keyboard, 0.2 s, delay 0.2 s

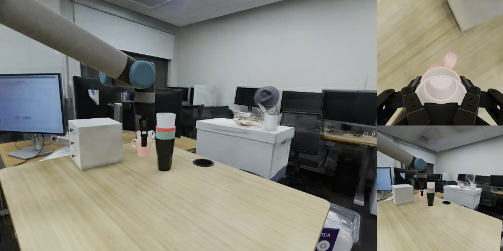R -167 225 757, -1 100 -1, -22 0 98, 59. Camera 329, 1 20 98, 100 -5 0

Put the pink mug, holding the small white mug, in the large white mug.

> a2 r51 w1 x40
